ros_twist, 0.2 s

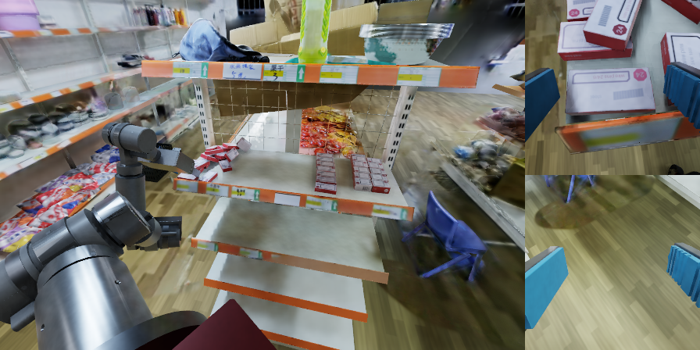R 505 -383 -236, 71 -3 -70, -5 -100 -2, 74. L 286 719 36, 58 33 -74, 50 -87 0, 74. Base. Head 48 33. Camera 26 58 458, 57 61 -55, 72 -69 -1

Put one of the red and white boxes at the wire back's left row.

right_twist: {linear: {x: 0.000, y: 0.000, z: 0.000}, angular: {x: 0.00, y: 0.00, z: 0.00}}
right_gripper: {position: 0.074}
left_twist: {linear: {x: 0.014, y: 0.010, z: -0.035}, angular: {x: 0.01, y: -0.02, z: 0.00}}
left_gripper: {position: 0.074}
cmd_vel: {linear: {x: 0.000, y: 0.000}, angular: {z: 0.00}}
head: {pan: 0.00, tilt: 0.00}
